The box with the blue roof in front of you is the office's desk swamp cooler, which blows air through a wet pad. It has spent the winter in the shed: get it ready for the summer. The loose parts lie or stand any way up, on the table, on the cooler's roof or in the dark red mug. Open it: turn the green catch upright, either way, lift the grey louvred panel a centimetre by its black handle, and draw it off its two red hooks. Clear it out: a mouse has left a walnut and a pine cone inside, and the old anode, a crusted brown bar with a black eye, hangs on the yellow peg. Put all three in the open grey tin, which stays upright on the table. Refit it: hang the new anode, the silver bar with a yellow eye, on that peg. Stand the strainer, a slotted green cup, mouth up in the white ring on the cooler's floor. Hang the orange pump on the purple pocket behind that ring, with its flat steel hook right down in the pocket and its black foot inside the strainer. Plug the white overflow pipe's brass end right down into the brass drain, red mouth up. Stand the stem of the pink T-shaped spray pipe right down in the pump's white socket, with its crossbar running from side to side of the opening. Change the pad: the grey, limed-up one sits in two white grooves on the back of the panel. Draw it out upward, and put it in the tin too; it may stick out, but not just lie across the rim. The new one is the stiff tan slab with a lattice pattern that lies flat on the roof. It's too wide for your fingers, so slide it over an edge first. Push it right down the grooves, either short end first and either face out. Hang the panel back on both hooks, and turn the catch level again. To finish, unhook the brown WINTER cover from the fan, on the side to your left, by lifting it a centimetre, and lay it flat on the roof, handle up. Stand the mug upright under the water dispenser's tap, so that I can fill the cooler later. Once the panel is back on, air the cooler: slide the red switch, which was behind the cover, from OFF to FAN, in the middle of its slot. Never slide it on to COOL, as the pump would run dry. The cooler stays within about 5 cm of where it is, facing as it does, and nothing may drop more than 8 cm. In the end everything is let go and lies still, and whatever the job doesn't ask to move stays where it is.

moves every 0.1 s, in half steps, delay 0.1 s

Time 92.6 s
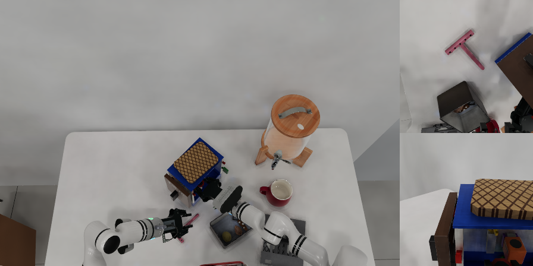C564 R492799351435550558566499575030e589742272 L487782314560574530487472595028e420743246

R487518510
R491516507
R494510501
R496512498
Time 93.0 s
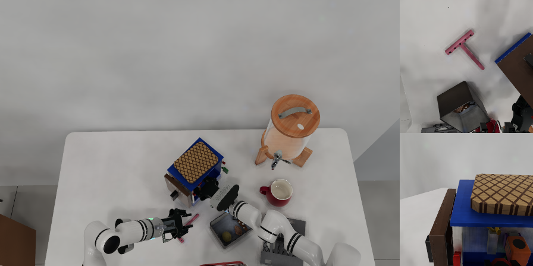C564 R491802353435550558566499575030e586742274 L487782314560574530487472595028e420743246

R498516498
R498516498
R496510496
R500514498
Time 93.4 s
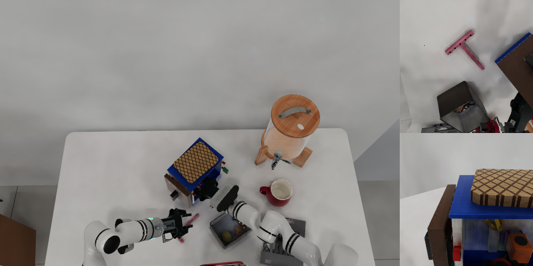C564 R491804353435549558566499575030e585743273 L487782314560574530487472595028e420743246

R502518498
R502516500
R500510500
R500506498
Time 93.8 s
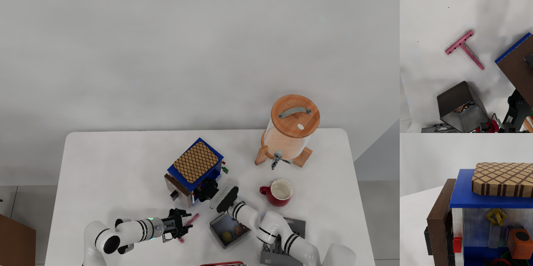C564 R491806353435549558566499575030e584743273 L487782314560574530487472595028e420743246

hold
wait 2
R500502500500502502514 L488520497500520518494
R500502500500502502512 L477538495498540536494
R516490484500500500510 L470542497499548546500
